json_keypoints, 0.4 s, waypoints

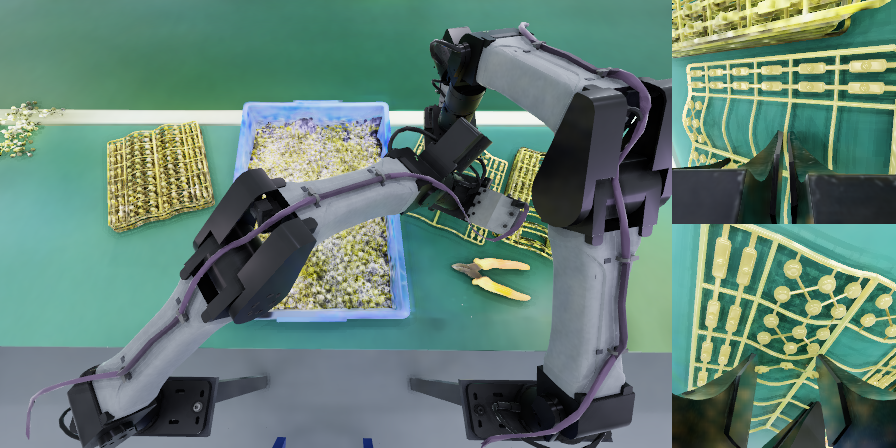R 460 -226 18, 13 -10 -99, -8 -99 9, 48. L 363 -251 20, 9 -75 -65, -75 38 -54, 4. Camera 56 0 553, 43 1 -90, 1 -100 -1
{"right": {"points": [445.2, -213.0, 136.6, 463.1, -191.8, 15.0, 457.5, -259.4, 21.4]}, "left": {"points": [352.2, -160.9, 97.9, 353.7, -246.9, 13.4, 371.9, -255.9, 26.3]}}

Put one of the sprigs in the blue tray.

{"right": {"points": [444.8, -212.0, 171.8, 458.1, -195.9, 50.5, 453.8, -250.8, 55.3]}, "left": {"points": [352.3, -161.1, 97.7, 355.4, -248.0, 14.5, 370.5, -255.5, 25.3]}}
